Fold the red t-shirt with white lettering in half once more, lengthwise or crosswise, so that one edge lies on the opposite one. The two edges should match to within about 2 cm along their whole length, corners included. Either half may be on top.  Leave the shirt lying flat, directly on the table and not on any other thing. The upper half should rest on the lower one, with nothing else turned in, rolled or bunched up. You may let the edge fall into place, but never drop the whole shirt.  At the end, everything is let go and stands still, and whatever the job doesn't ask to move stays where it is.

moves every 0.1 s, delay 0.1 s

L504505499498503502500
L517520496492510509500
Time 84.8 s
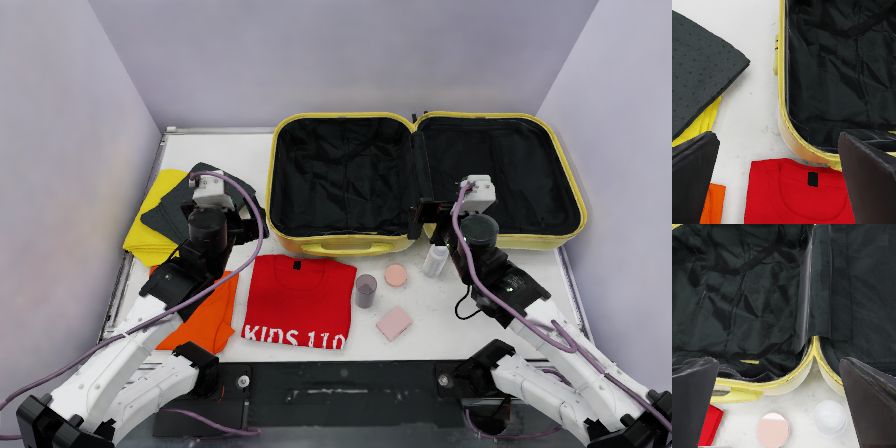C558 R543678365487523596598516510090 L444681366505530595598482501091

L533541488484521520500
L549564476475534532500
L558581459468547542500
L555586442465557549500
L546583427465565551500
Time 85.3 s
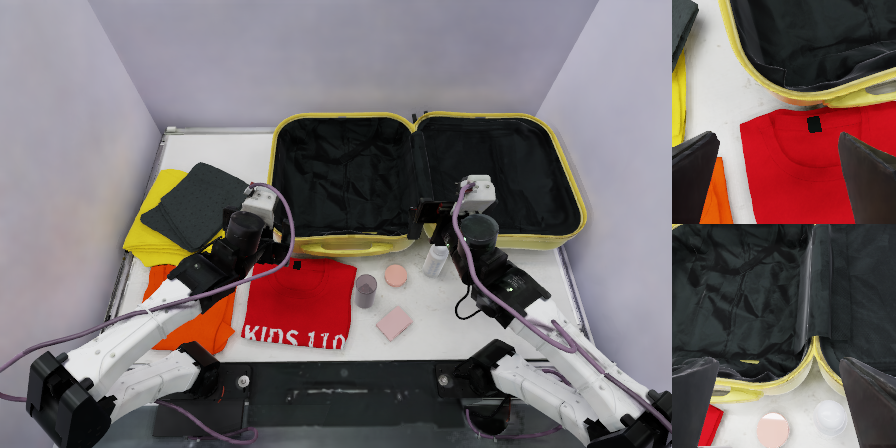C558 R543678365487523596598516510090 L458702358521558578595507469091

L533572417465570550500
L518561412466571546500
L503549415467567542500
L493536424470559536500
L487522439475548528500
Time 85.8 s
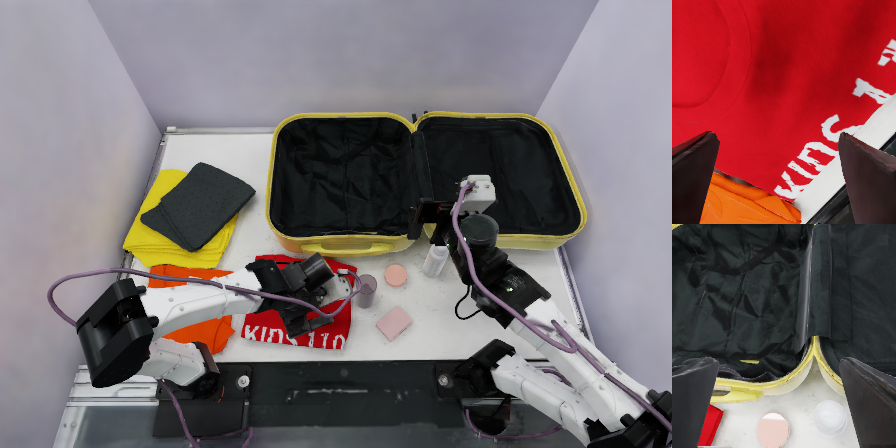C558 R543678365487523596598516510090 L469731327516596522528517405091

L489509459481534519500
L492499477488520511500
L497494490493510505500
L499493495496505502500
L500494497497503502500
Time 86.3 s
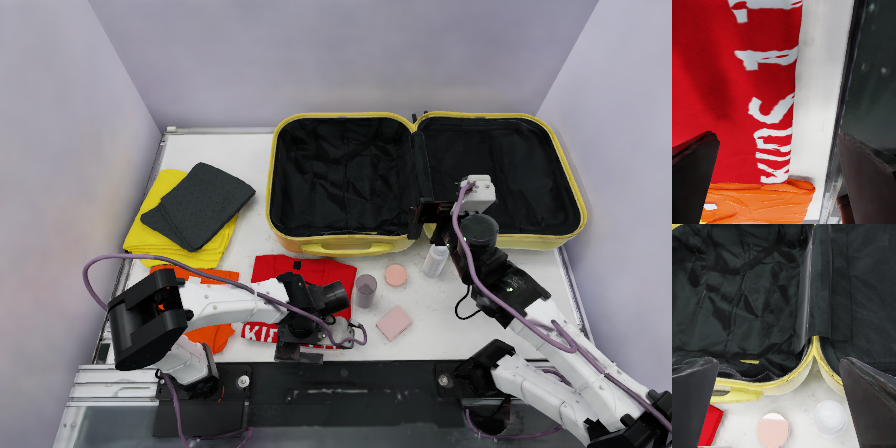C558 R543678365487523596598516510090 L466737315500600501492501400091

L501494498498502501500
L501494498498502501500
L501495498
L499497498
L499499499
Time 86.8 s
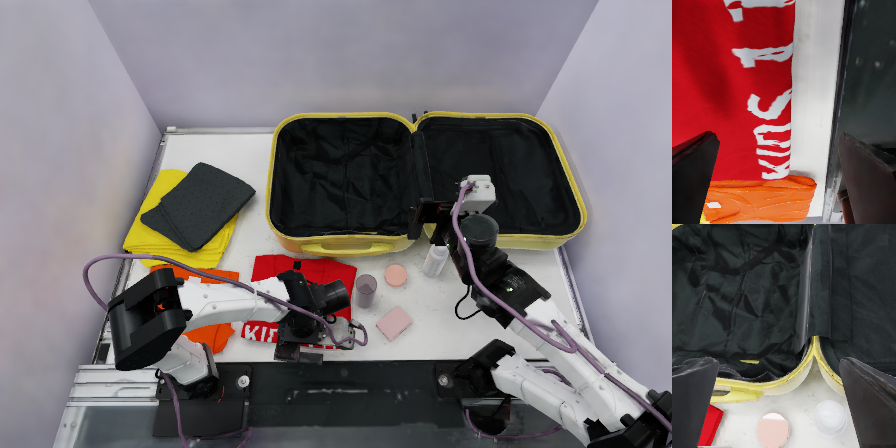C558 R543678365487523596598516510090 L466735314500600500490500400091

hold
hold
hold
hold
hold
L501503501501500500470
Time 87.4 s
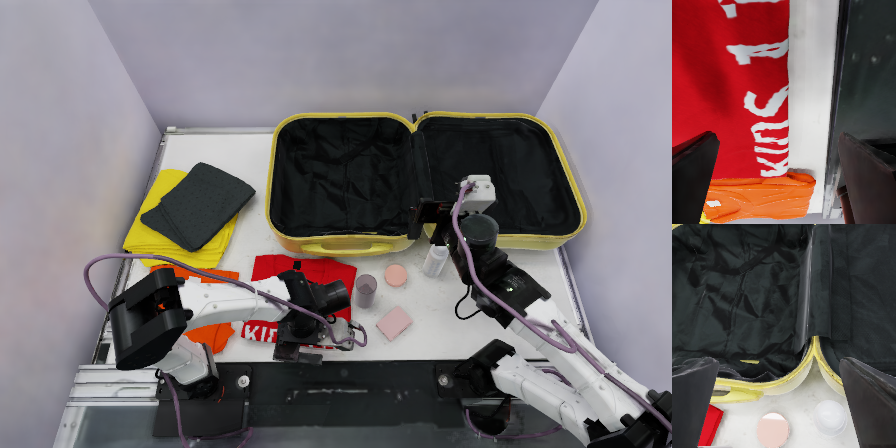C558 R543678365487523596598516510090 L466735314499600499490499401091

L502506502501500500470
L502509503501500500477
L502510504
L502511505
L501509504
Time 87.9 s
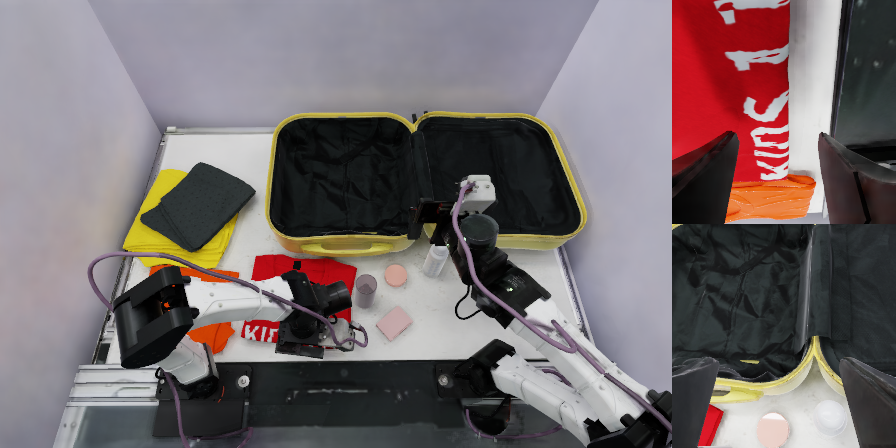C558 R543678365487523596598516510090 L466737314498600498489498401061

L500511502
L498512501
L496514501
L495516500
L493517500
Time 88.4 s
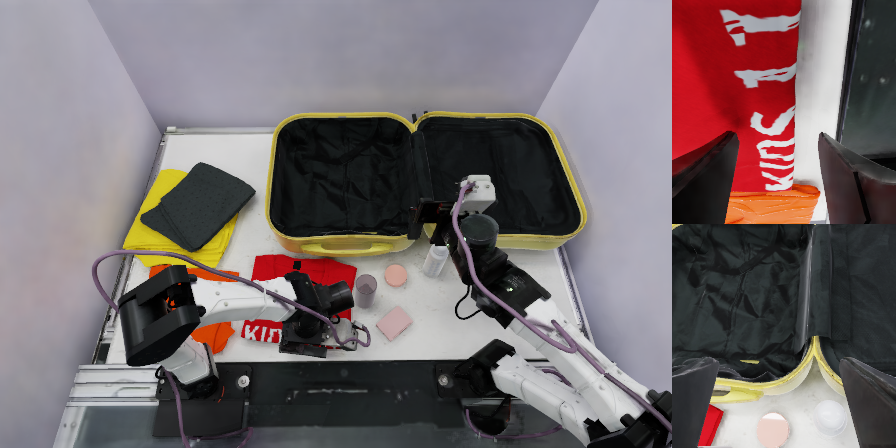C558 R543678365487523596598516510090 L468739315499600499489499401061

L494517500
L494516500
L494516500
L494515500
L500500500500500500500
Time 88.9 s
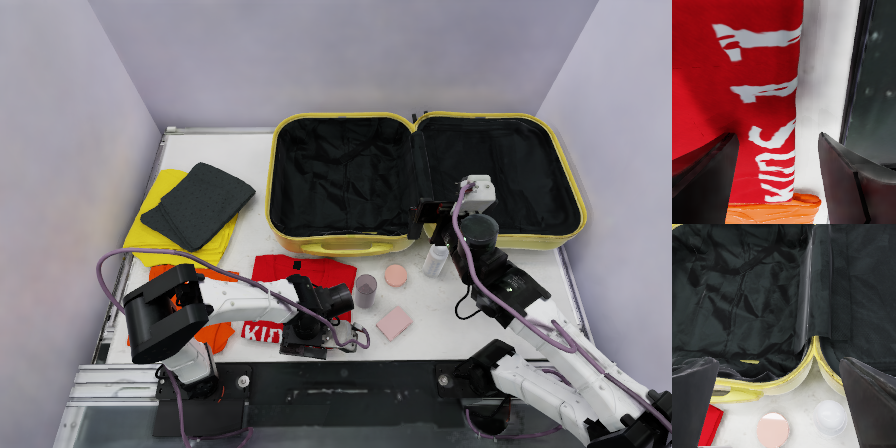C558 R543678365487523596598516510090 L468742315499600499489499401061

L500500500
hold
hold
L501501501500500499460
L501501501500500499460
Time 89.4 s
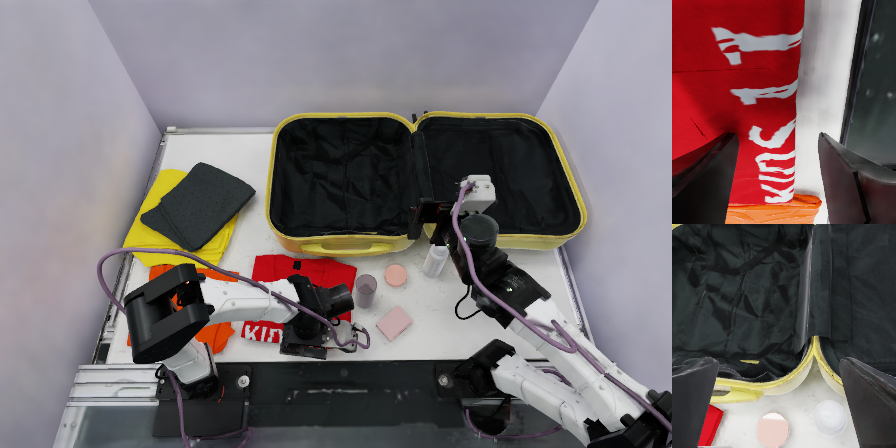C558 R543678365487523596598516510090 L468742315499600499489499401056

L500501500500500499460
L500501500500500500477
L499501500501500500481
L499501501501500500492
L499501501501499500492
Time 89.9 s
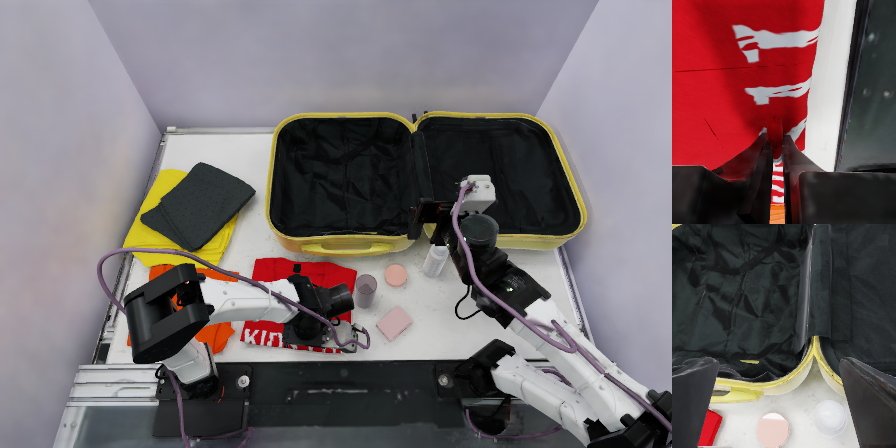C558 R543678365487523596598516510090 L468742314499600498489498401009

L499501502501499500492
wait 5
L496489495500498501492
L493478490501497501492
L490466480501496501492
L487457473500496501492
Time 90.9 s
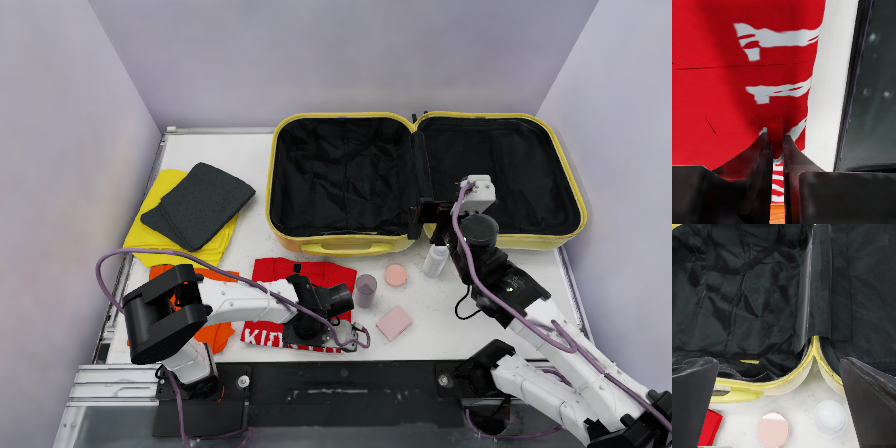C558 R543678365487523596598516510090 L468740314500600500490499401009

L487453475499497502492
L488453482499496503492
L491455500492497504492
L493457513486498505492
L495463526481499504492
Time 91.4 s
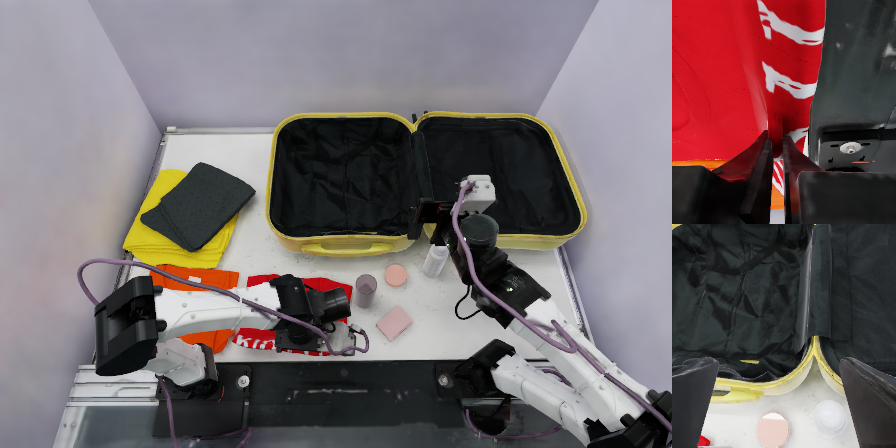C558 R543678365487523596598516510090 L467726310502600500493500400009

L495472532478501505492
L494481524478505505492
L495489523477506504492
L497494524477506503492
L497496521479505503492
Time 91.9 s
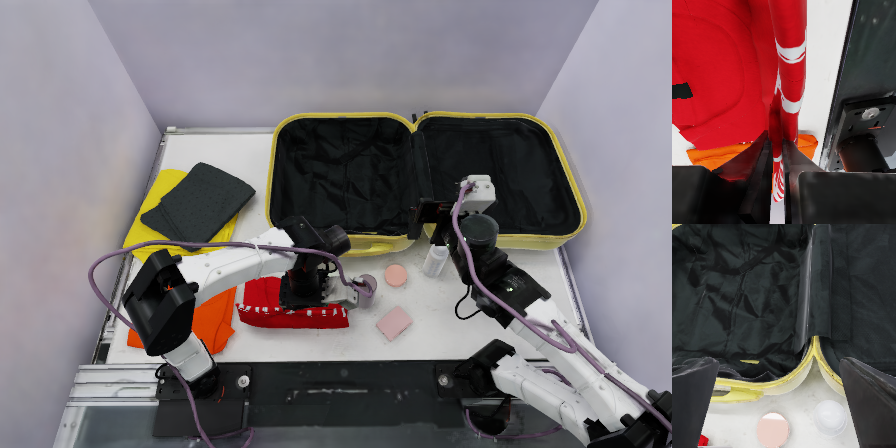C558 R543678365487523596598516510090 L468719326500598481498481402009

L498501519481505502492
L498503514483505501492
L498504512485504501492
L498503510488503501492
L499503506491502500492
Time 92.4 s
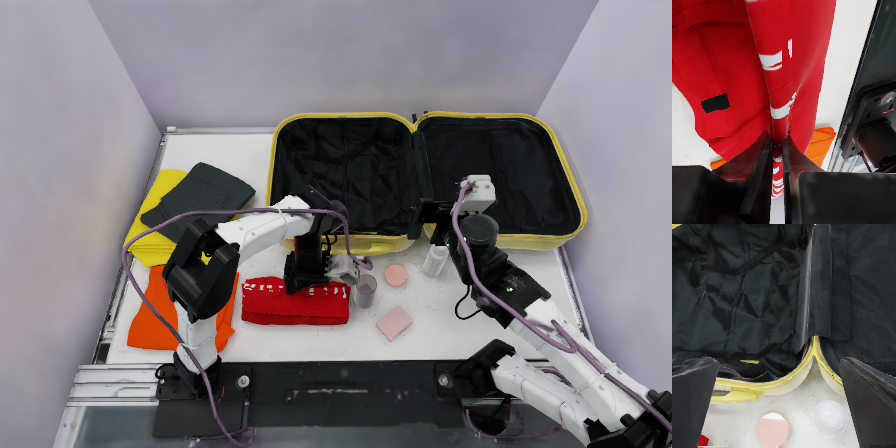C558 R543678365487523596598516510090 L468723336497594465497465406009

L499501504493502500492
L500501502494502500492
L500502502495501500492
L500502501495501500492
L500502502495501500492
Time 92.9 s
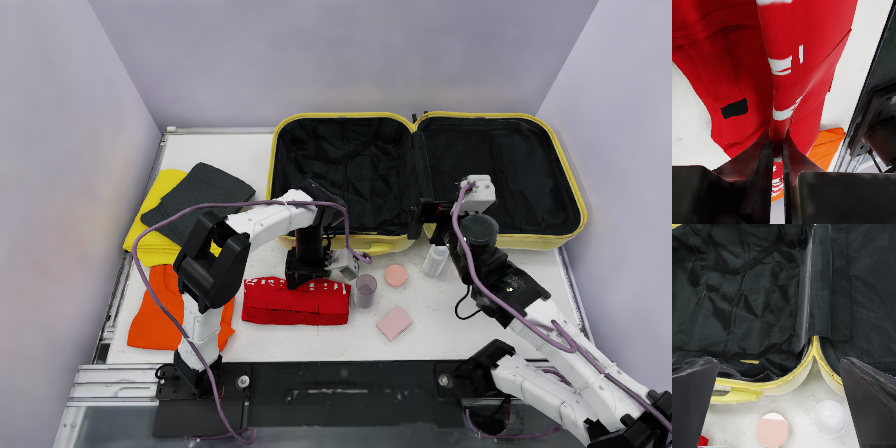C558 R543678365487523596598516510090 L468726340497593462496462408009

L501503504496501500492
L501502503496501500492
L501498501497501499492
L501495499497501499492
L501494499497500499492
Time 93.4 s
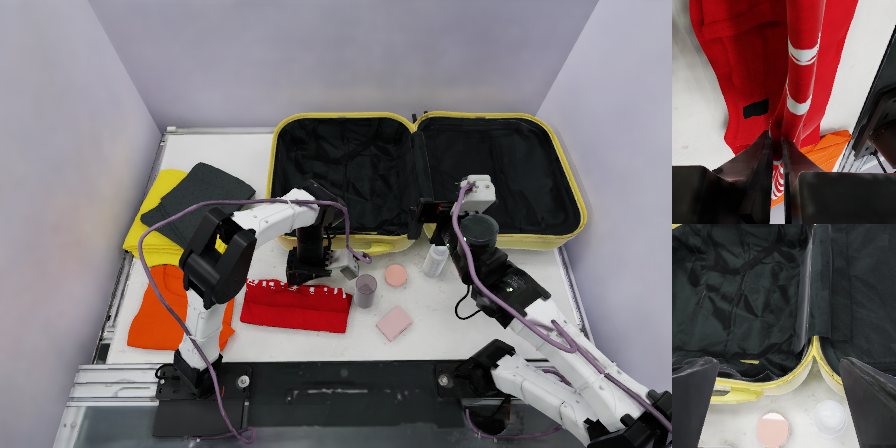C558 R543678365487523596598516510090 L468729341496592461496461408009

L501494499497500499492
L501494499497500499492
L500494498497500500492
L499495496496500500492
L498497494496500501492
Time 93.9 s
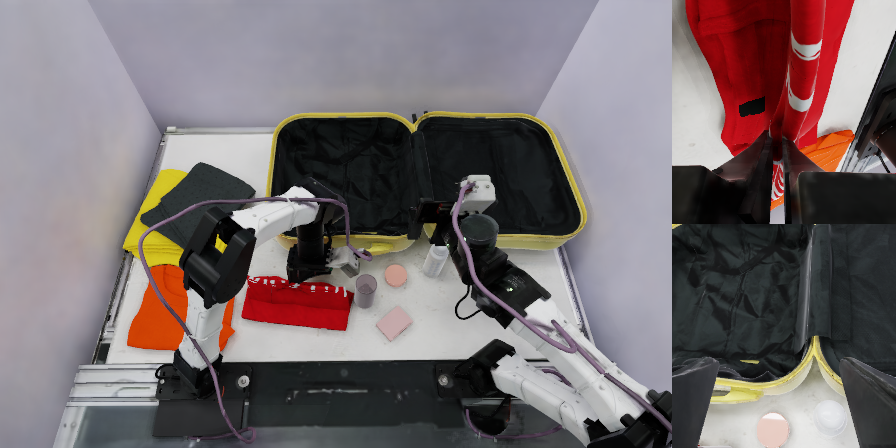C558 R543678365487523596598516510090 L469728342497592461495461408009

L498498495
L498499497
L499499498
hold
hold
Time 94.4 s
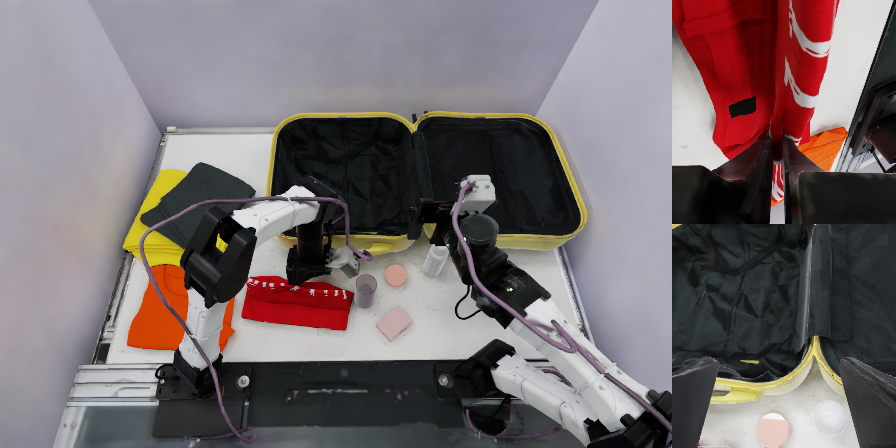C558 R543678365487523596598516510090 L469727341497591458495458409009

L500502503501500500514
L500504506501500500510
L500504508501500500521
L501504510501500500511
L501492510505500500519
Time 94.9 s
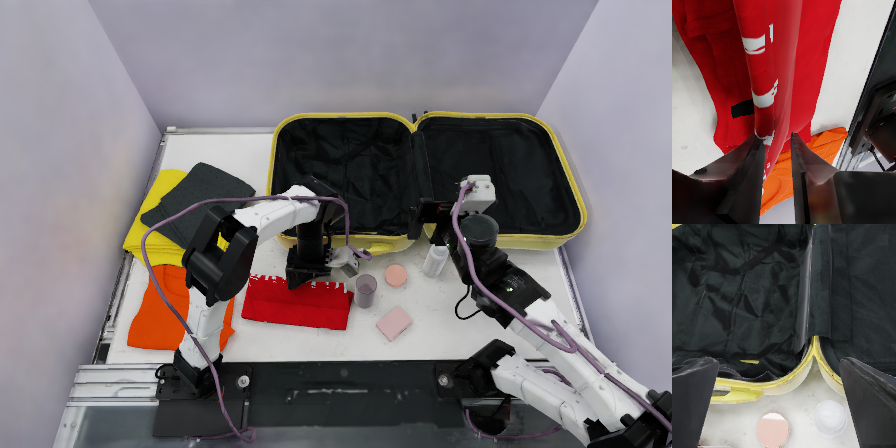C558 R543678365487523596598516510090 L469728342497590457496457410025

L501479509509501499511
L501460508515500496533
L501443506520498491526
L502430503524497486534
L502426501526496483517
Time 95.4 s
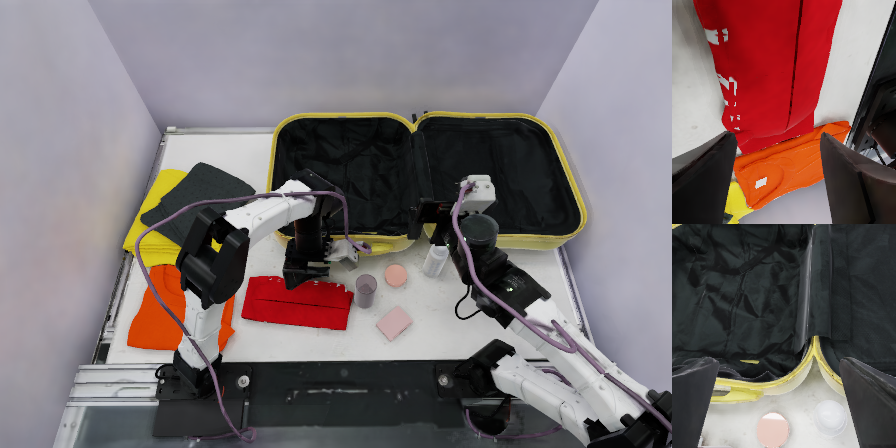C558 R543678365487523596598516510090 L469720344501594465495465406066

L501449500519497487512
L501473501512497493500
L502492503506498498500
L504499504504498500500
L504499505504499499500
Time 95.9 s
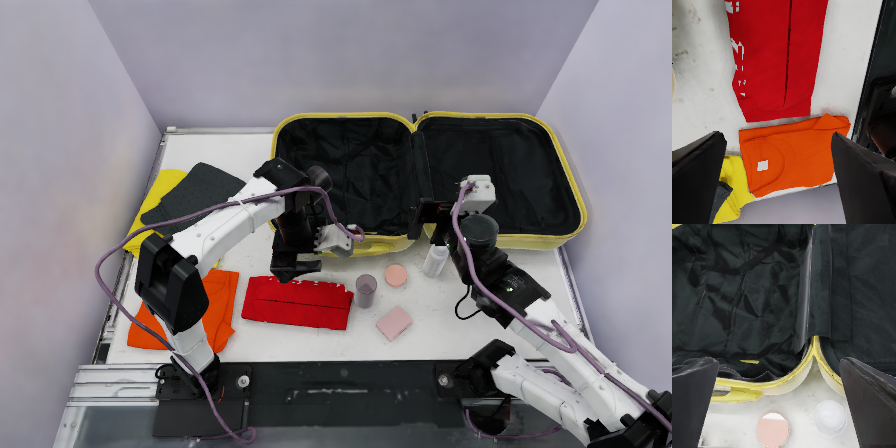C558 R543678365487523596598516510090 L468704343513597481494482402080

L503500505504499499500
L504500505504499499500
L504500504503500499500
L504499503
L502499502
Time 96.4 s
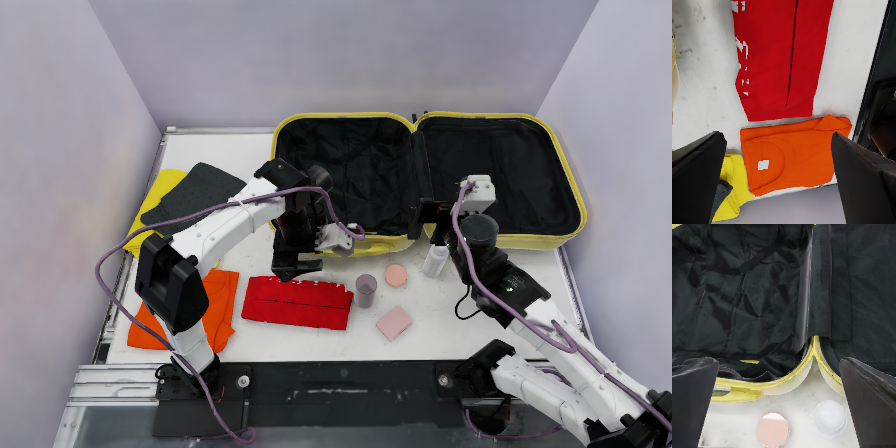C558 R543678365487523596598516510090 L469705344513598483496484401080

L501499501
hold
hold
hold
hold
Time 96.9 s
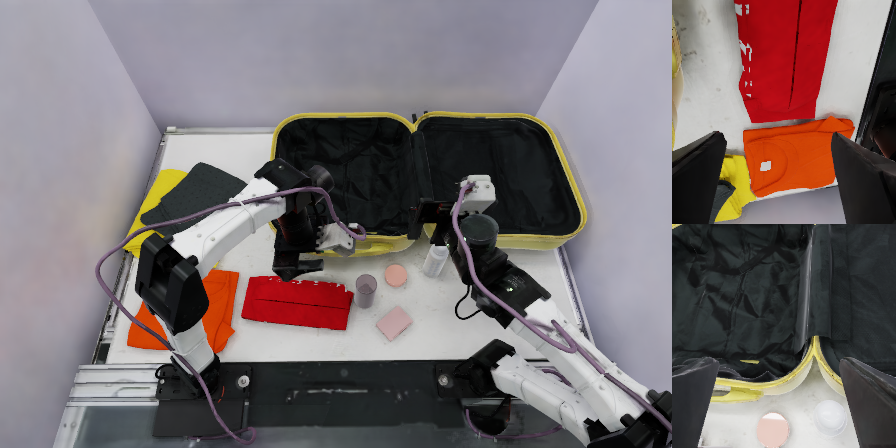C558 R543678365487523596598516510090 L469705345513598484495485401080

hold
hold
hold
hold
hold
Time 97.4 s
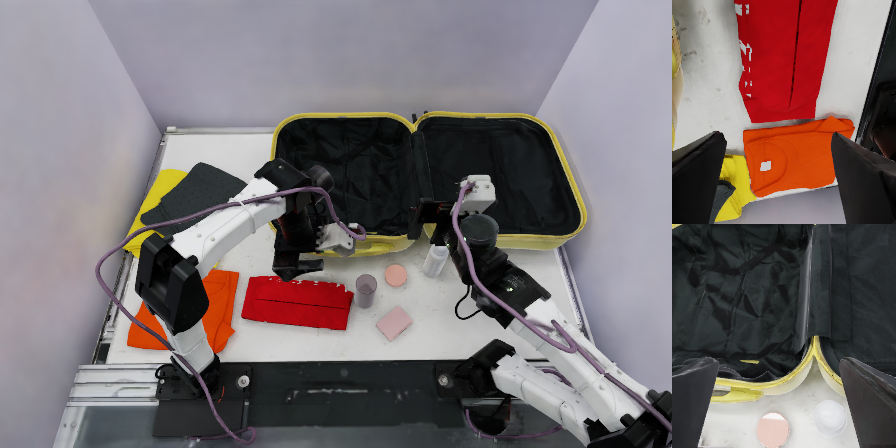C558 R543678365487523596598516510090 L469705345513598484495485401080

hold
hold
hold
hold
hold
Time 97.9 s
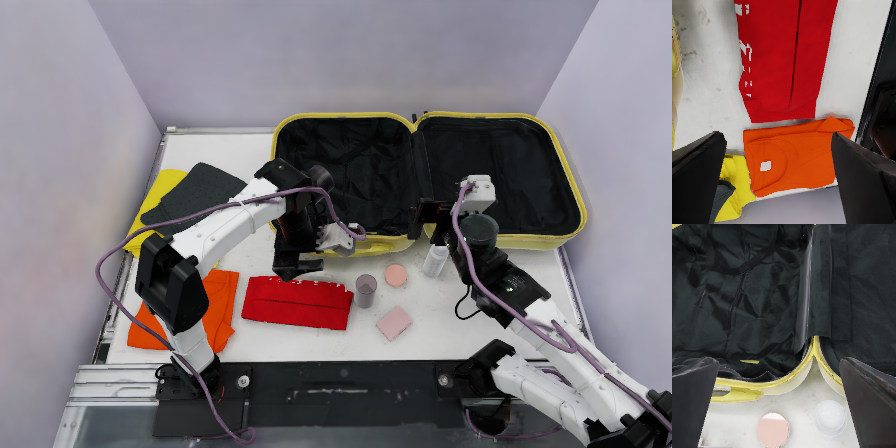C558 R543678365487523596598516510090 L469705345513598484495485401080

done
